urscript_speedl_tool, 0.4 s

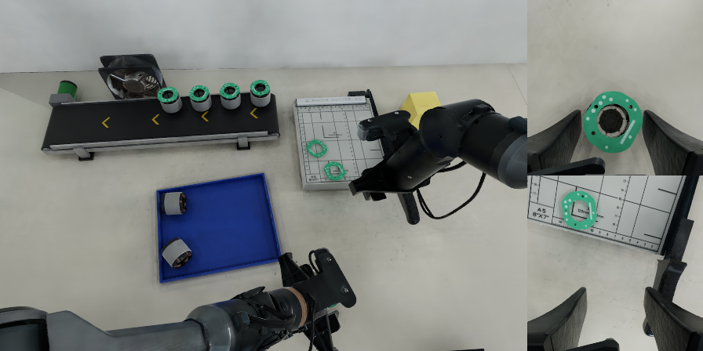R 213 523 245, -4 99 11, 96 0 29, 53. L 104 600 70, 51 83 22, 40 -1 -92, 57. Camera 589, 0 89 46, 100 0 0

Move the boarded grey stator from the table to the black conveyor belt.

speedl(in_tool([0.000, 0.000, 0.000, 0.00, 0.00, 0.00]), a=5) # right
rq_move(120) # right
speedl(in_tool([0.001, 0.000, -0.001, 0.00, 0.00, 0.00]), a=5) # left
rq_move(107) # left
